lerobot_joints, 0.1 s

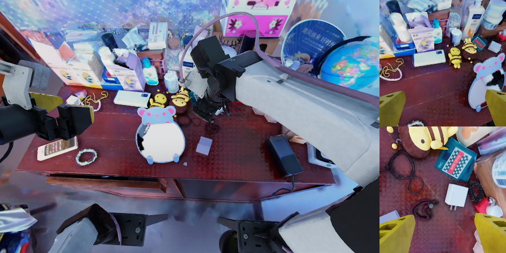R joints 31 101 81 -46 10 -30, 371 -46 131, 43 7 -90, 78 -53 33, 69. L joints 34 56 61 -57 42 33, 254 279 260, 76 -29 -58, -30 -95 8, 92. Camera 54 -3 556, 47 4 -88, 5 -100 -2
{"right_j1.pos": 31.5, "right_j2.pos": 100.8, "right_j3.pos": 81.4, "right_j4.pos": -46.4, "right_j5.pos": 9.5, "right_j6.pos": -29.6, "right_grip.pos": 73, "left_j1.pos": 33.9, "left_j2.pos": 55.5, "left_j3.pos": 61.0, "left_j4.pos": -56.6, "left_j5.pos": 41.5, "left_j6.pos": 33.5, "left_grip.pos": 98}

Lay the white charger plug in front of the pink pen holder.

{"right_j1.pos": 25.5, "right_j2.pos": 103.4, "right_j3.pos": 84.1, "right_j4.pos": -46.8, "right_j5.pos": 0.3, "right_j6.pos": -27.8, "right_grip.pos": 74, "left_j1.pos": 33.9, "left_j2.pos": 55.5, "left_j3.pos": 61.0, "left_j4.pos": -56.6, "left_j5.pos": 41.5, "left_j6.pos": 33.5, "left_grip.pos": 98}
